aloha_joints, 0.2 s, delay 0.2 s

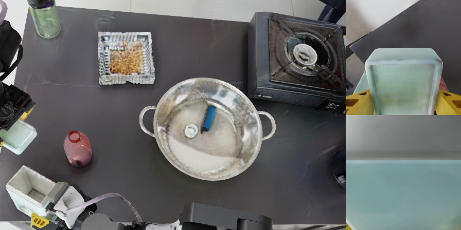R joints 76 120 44 59 15 12, 159 171 61, 47 84 -28, 84 -52 -14, 56. L joints -13 96 91 -87 1 -71, 281 232 184, -3 0 -100, 84 -53 -3, 56. Camera 8 24 861, 41 -15 -90, -5 -99 14
[-0.229, 1.673, 1.584, -1.519, 0.013, -1.231, 0.60, 1.326, 2.090, 0.772, 1.025, 0.261, 0.216, 0.60]

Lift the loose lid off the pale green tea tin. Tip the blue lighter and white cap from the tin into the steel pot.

[-0.315, 1.483, 1.418, -1.519, 0.015, -1.321, 0.49, 1.295, 2.213, 0.919, 1.052, 0.272, 0.060, 0.48]
